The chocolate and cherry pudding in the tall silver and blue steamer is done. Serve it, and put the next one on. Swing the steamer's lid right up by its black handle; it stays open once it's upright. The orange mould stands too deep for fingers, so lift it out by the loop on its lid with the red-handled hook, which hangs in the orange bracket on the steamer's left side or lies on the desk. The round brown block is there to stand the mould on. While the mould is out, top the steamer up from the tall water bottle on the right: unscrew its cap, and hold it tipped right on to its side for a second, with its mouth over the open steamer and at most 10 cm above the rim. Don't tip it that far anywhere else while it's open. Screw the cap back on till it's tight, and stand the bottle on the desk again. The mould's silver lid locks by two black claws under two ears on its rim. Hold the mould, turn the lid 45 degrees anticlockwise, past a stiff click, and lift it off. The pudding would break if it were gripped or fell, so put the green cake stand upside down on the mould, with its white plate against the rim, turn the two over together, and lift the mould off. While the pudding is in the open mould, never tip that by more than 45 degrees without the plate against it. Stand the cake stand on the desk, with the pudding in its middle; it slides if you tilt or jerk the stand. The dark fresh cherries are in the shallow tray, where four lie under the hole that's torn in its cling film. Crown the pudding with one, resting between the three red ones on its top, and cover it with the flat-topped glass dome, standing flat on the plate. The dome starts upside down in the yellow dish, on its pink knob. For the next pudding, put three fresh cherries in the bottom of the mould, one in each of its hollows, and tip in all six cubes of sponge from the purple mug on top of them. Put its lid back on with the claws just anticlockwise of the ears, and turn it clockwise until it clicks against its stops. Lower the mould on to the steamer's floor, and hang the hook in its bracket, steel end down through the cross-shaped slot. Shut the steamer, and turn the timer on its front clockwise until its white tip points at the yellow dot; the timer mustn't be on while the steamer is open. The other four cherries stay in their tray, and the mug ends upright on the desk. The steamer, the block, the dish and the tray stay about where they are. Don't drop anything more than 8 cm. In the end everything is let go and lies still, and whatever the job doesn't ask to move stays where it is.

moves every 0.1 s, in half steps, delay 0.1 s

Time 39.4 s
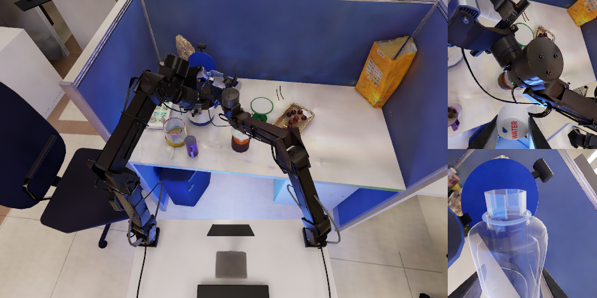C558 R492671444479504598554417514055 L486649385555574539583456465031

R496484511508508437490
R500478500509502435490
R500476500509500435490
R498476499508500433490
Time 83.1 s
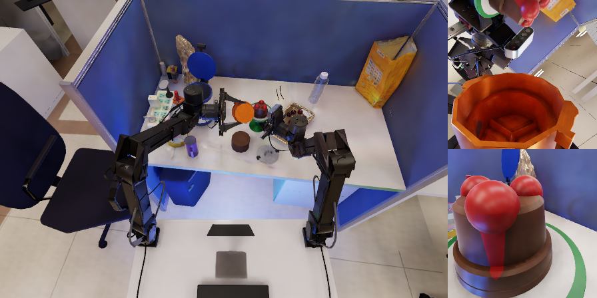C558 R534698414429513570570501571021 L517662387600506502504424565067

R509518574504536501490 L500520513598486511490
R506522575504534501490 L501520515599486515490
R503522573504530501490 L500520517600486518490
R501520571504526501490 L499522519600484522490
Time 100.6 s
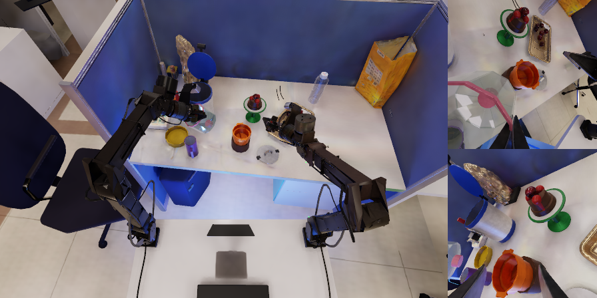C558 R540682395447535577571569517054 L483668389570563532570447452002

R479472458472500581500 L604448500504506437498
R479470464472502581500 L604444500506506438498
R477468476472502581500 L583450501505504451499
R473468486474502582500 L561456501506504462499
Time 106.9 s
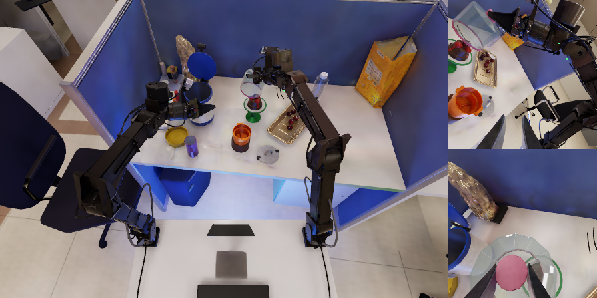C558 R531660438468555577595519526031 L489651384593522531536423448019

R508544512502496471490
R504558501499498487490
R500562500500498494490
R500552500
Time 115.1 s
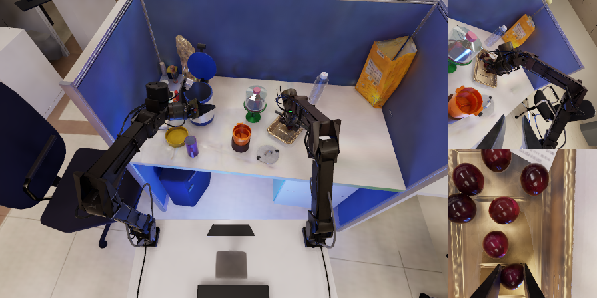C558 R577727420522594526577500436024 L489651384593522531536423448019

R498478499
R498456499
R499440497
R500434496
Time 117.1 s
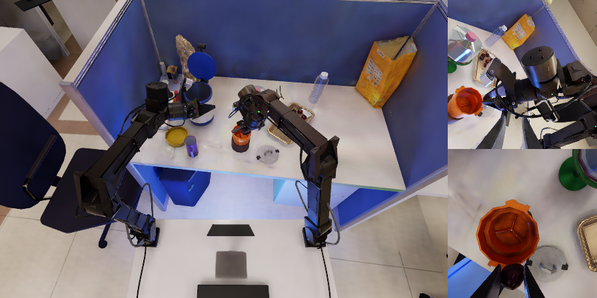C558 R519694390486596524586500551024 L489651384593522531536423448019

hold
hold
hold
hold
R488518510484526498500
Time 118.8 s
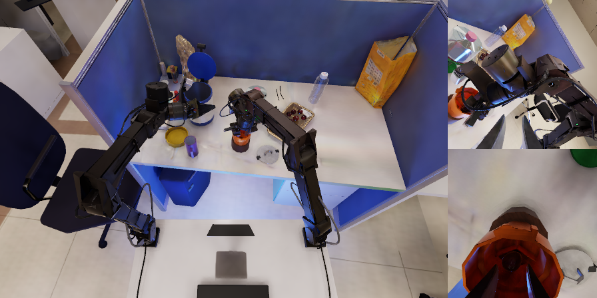C558 R516706394493599511596504528030 L489651384593522531536423448019

hold
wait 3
R500468500
R501438498
R501426496
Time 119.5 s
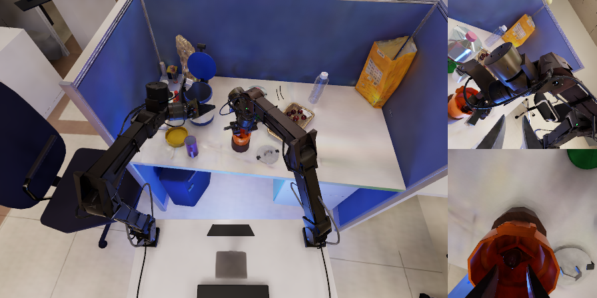C558 R515702394492599513596504528030 L489651384593522531536423448019

R505436491
R535482504496512494500
R563520519500526496500
R598542547507544494500
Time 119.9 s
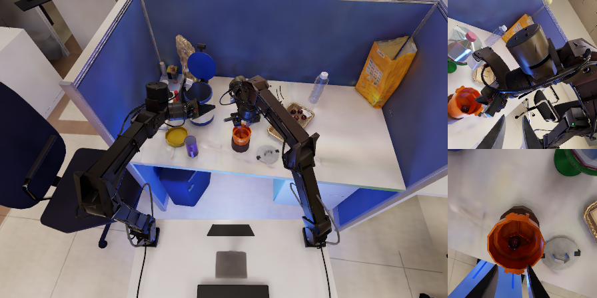C558 R518693395494599513597503524030 L489651384593522531536423448019

R615540569514554497500
R620542572517560496500
R621544571517560496500
R619542570517558496504
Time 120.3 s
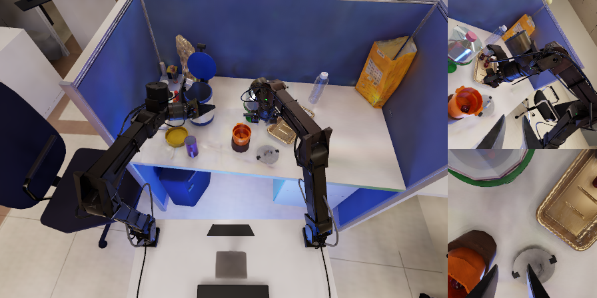C558 R541702406503598519599499489030 L489651384593522531536423448019

R617542569516558497500
R622548569515560495500
R623556565513560494500
R596542551510546495500
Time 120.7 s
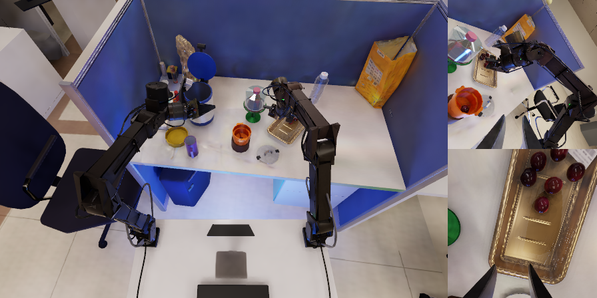C558 R564710418515596525588499453033 L489651384593522531536423448019

R571528539510534497500
R532512523505518498500
R511506511503508499500
R504504501
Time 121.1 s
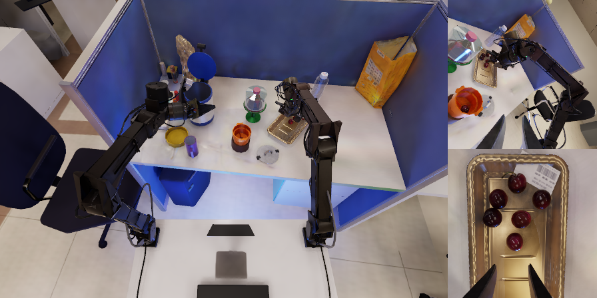C558 R575715424521594526577500436033 L489651384593522531536423448019

R504504501
R504504501
R502504501
R502504501
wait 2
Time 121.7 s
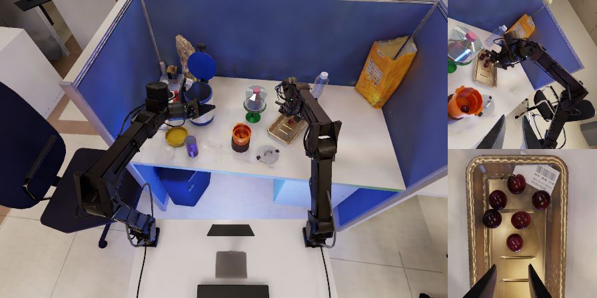C558 R576715424522594526577500436033 L489651384593522531536423448019

hold
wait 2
R510514512
R518528526
R519544522
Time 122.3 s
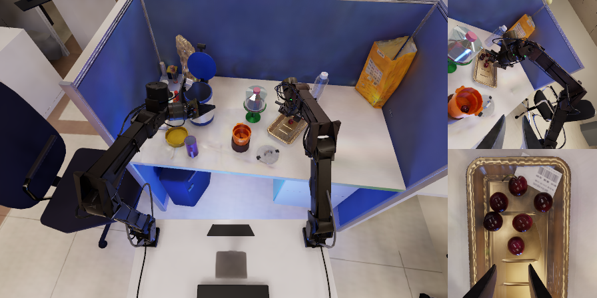C558 R576717426522594527576500435033 L489651384593522531536423448019

R514550514
R504540508
R499532502
R500516500499498502485
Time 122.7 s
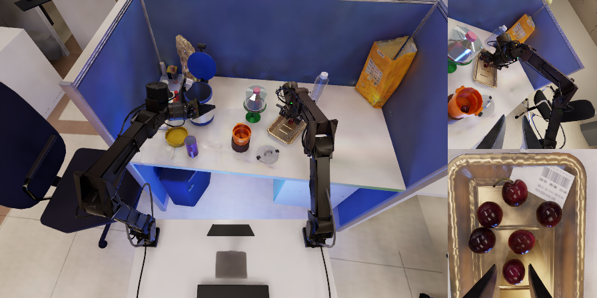C558 R579725428523594526576500435033 L489651384593522531536423448019

R500506500499498502485
R500502500499498502491
hold
hold
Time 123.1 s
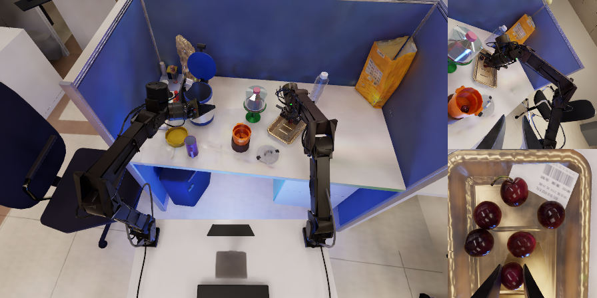C558 R579726429523594526576500435022 L489651384593522531536423448019

hold
R498502499499498502506
hold
hold
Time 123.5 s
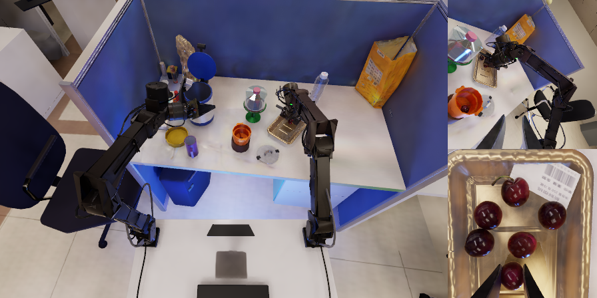C558 R579727429522594526577500436022 L489651384593522531536423448019

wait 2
R499478497
R499456497
R501438498
R501430498
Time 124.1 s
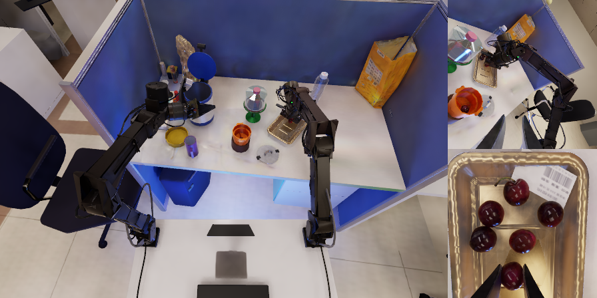C558 R579723428521594526577500436022 L489651384593522531536423448019

R478442483501488498500
R455454466499474497500
R422454452498454499500
R402448447500442500500
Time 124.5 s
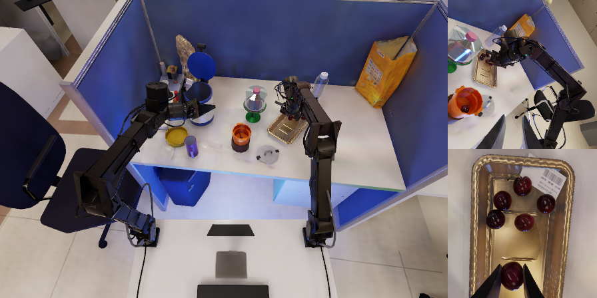C558 R573714424519595526583499445022 L489651384593522531536423448019

R397442445500438500500
R399442443500438500500
R401446440498438499500
R402448436498438499500
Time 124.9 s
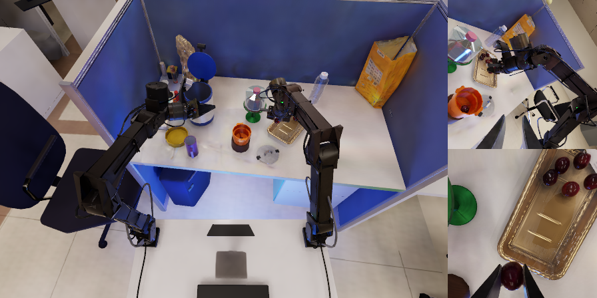C558 R554705413507595530598499481022 L489651384593522531536423448019

R399454433498438499500
R397460432496436499500
R398474430496436499500
R398482430496436499500
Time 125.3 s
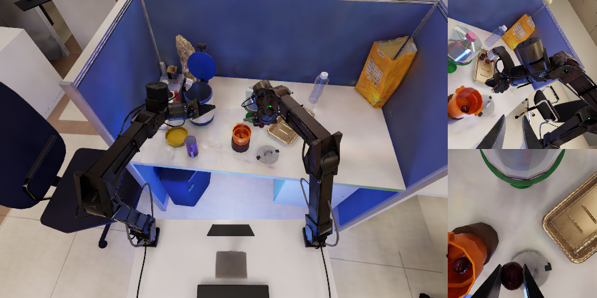C558 R531697399493596527596499527022 L489651384593522531536423448019

R422490445498450499500
R443496459498462499500
R475494482500480500500
R492494493502492501500
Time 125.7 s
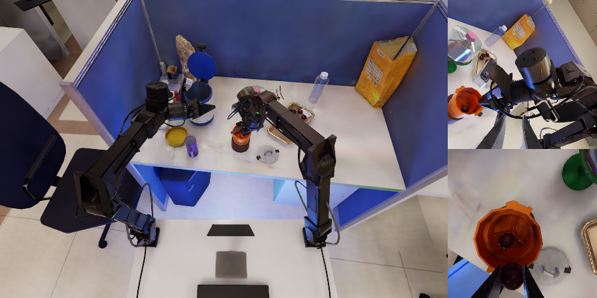C558 R519697391487596523587500550022 L489651384593522531536423448019

R499494497
R500494500
R499492502
R500492500
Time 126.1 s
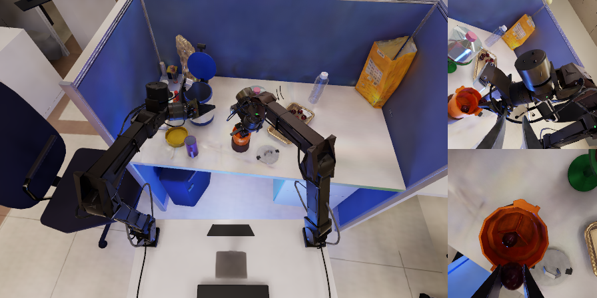C558 R519697390486596523586500552022 L489651384593522531536423448019

R500492500
R500496500
hold
hold
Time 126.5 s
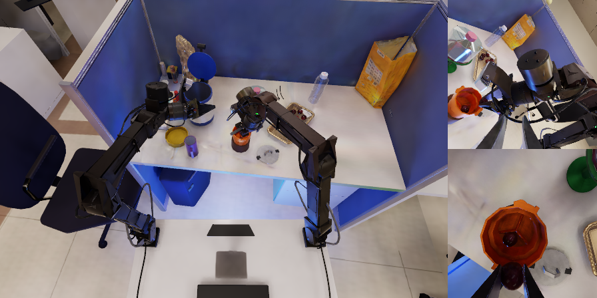C558 R519696390486596523586500552022 L489651384593522531536423448019

R495508524489500494500
R491516546481500489500
R498538535477500487500
R503548514479500488500
R501540503488500493500
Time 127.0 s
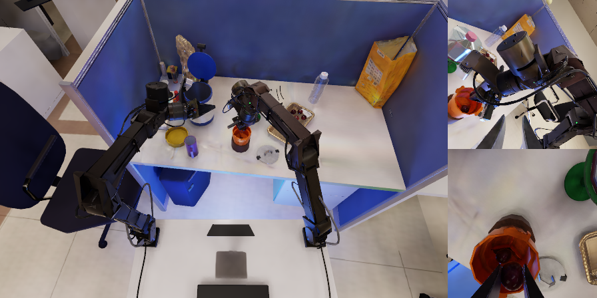C558 R517699398491598516586499551022 L489651384593522531536423448019

R501538496493500497500
R500524496496500499514
R498510499497500501506
R498504499
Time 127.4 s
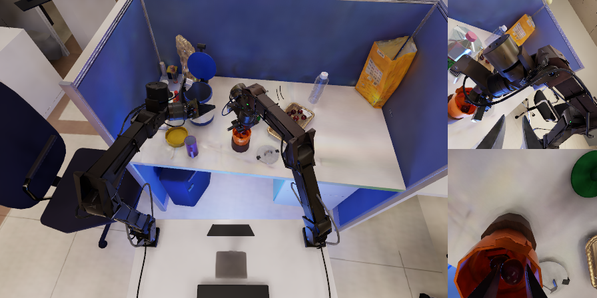C558 R517704398493599512586499551029 L489651384593522531536423448019

R499504497
R499504497
R499504497
R499504497
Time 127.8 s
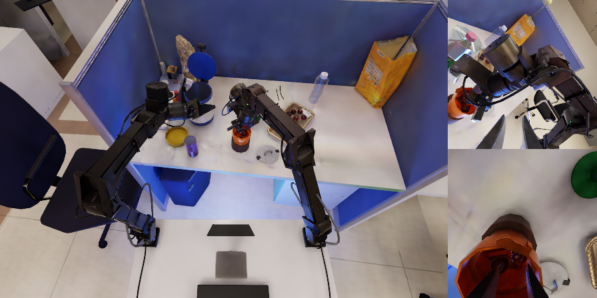C558 R517704398493599512586500552029 L489651384593522531536423448019

R501504498
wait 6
R500474500502500501500
R500448500504500501500
R501430498506500502500
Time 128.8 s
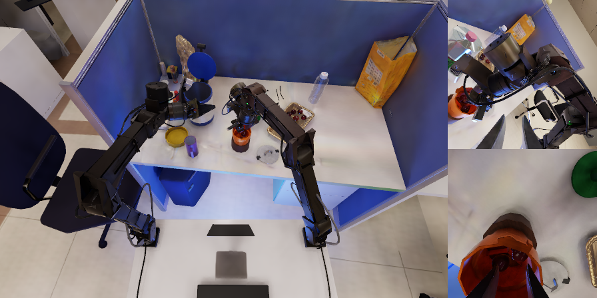C558 R517702399492599512586500552029 L489651384593522531536423448019

R501432496504500501500
R529468509503514499500
R557500519503528499500
R591512542507548498500
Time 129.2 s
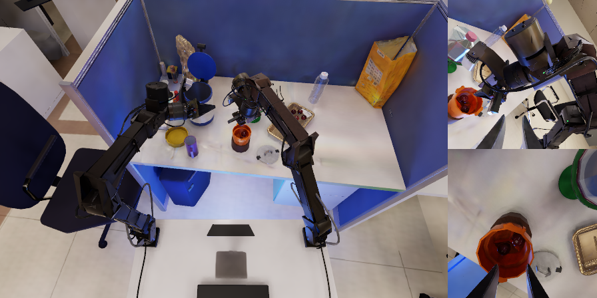C558 R520693399492599514588500548029 L489651384593522531536423448019

R607506561515562499500
R614510566517566500505
R613516563517566500505
R610522560517566500500
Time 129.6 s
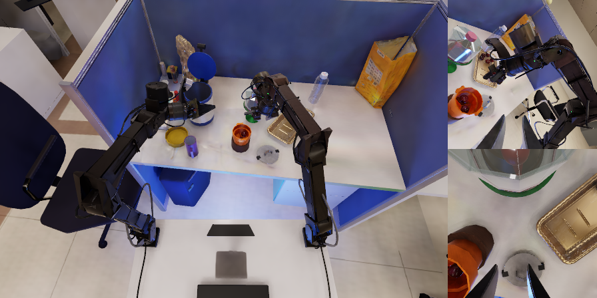C558 R540698409500598520599498512032 L489651384593522531536423448019

R608526559515564499500
R608534559515564499500
R608546559513562499500
R607554557511562498500
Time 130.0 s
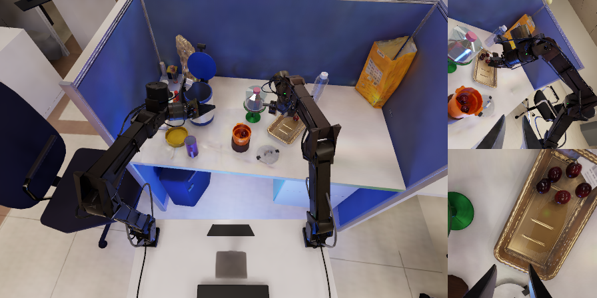C558 R562705419509596525596498472033 L489651384593522531536423448019

R607552557514562497500
R585538547512548496500
R561524536510536497500
R528506521507520498500
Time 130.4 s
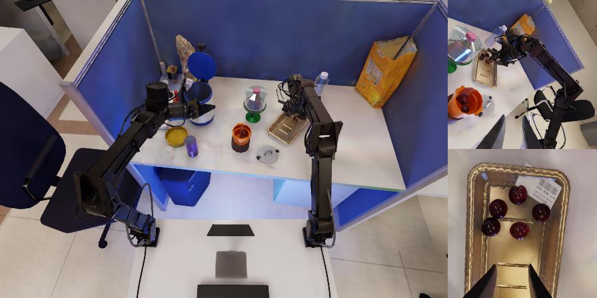C558 R580715427519595525581499441033 L489651384593522531536423448019

R511498511505508498500
R504494506503502497500
R502494505
R502494505
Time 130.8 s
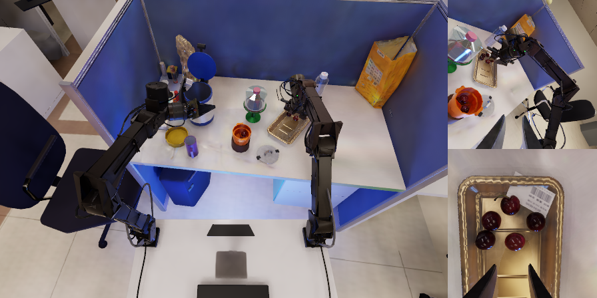C558 R582716429520595525577500437033 L489651384593522531536423448019

R502494505
R503494503
hold
hold
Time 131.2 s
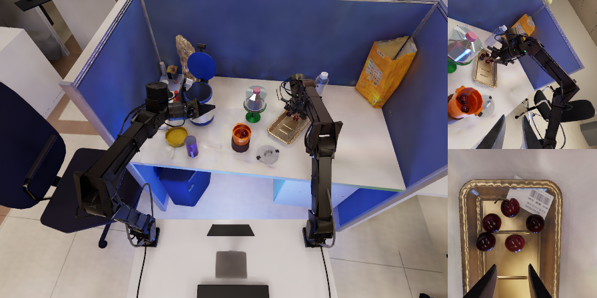C558 R583716429521594526577500436033 L489651384593522531536423448019

hold
hold
R510514512
R519530524
R520546520
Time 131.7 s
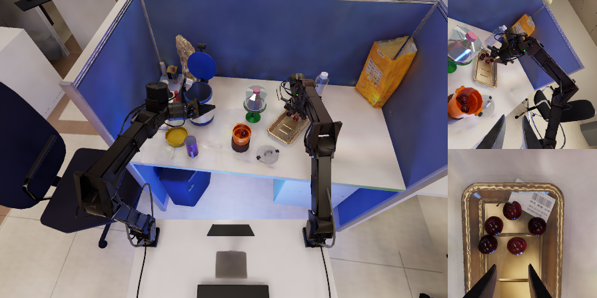C558 R583717431522594526577500436033 L489651384593522531536423448019

R517552513
R505540508
R499534504
R499518502500498500485
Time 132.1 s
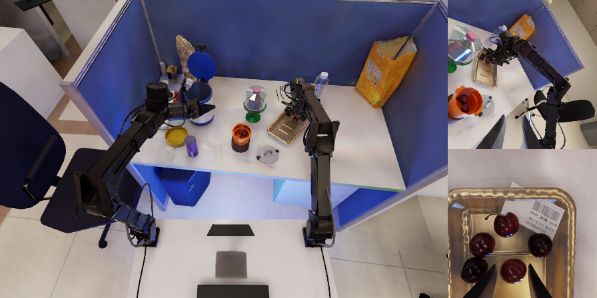C558 R586725433522594526576500435033 L489651384593522531536423448019

R499508502502500501485
R499504502500500500491
R498502499499498502493
R499502497499498502493
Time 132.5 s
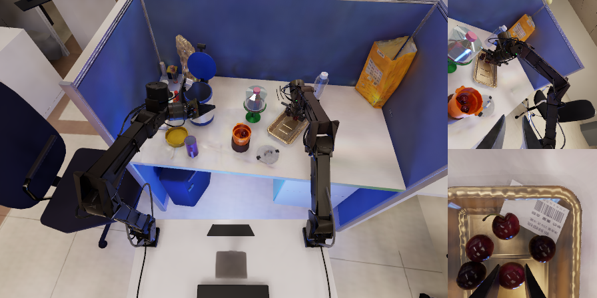C558 R586726433522594526576500435025 L489651384593522531536423448019

R499504497499498502493
hold
hold
hold
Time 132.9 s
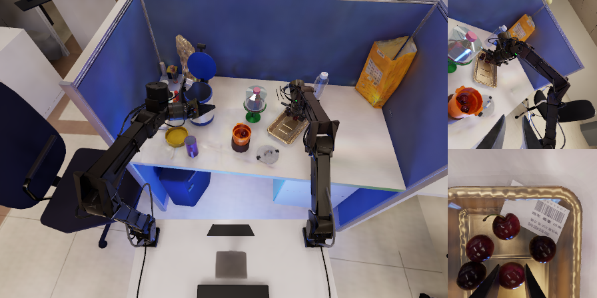C558 R586727433522594527576500436025 L489651384593522531536423448019

hold
hold
hold
hold
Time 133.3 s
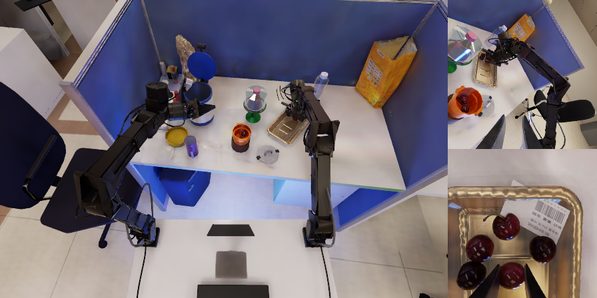C558 R586727433522594527577501436025 L489651384593522531536423448019

R499478497 L489524496505488508506
R499456497 L479550492513476518506
R502438501 L466576489522460527512
R503434503 L457590488528450534510
R478450485499488497490 L450596490531446537514
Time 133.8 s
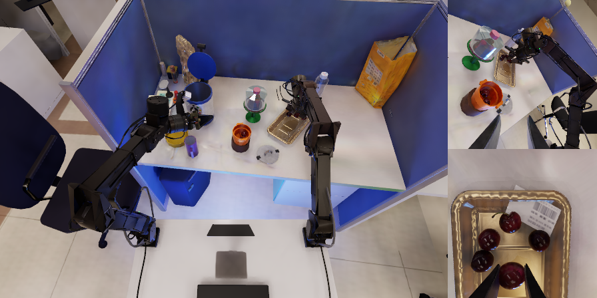C558 R585719433520594526577501436025 L485663381582530548554432450031

R451466467497474497490 L449594494533446538510
R414456449499456497504 L446592495531444537514
R393438449507444498500 L445590494531444537510
R387434447506438500490 L443588494531442537514
